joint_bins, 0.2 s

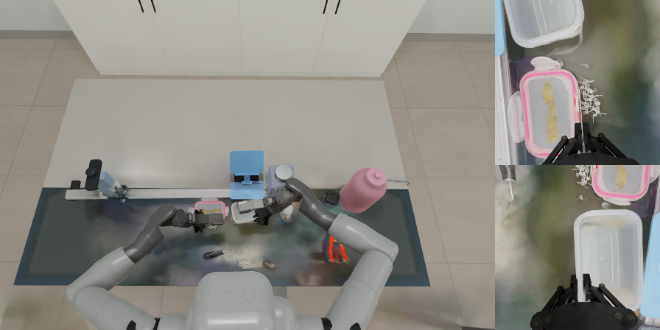R joints 63 38 -83 -90 16 31 60, 388 -51 43, -8 42 -90, 98 18 -1, 8. L joints -33 54 53 -110 4 41 -59, 380 153 27, 18 -34 -92, -98 -3 -18, 2. Camera 68 -9 1262, 42 -1 -91, 0 -100 1

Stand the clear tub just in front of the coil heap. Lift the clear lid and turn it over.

133 131 130 120 130 134 131 0 123 138 121 119 120 128 119 0
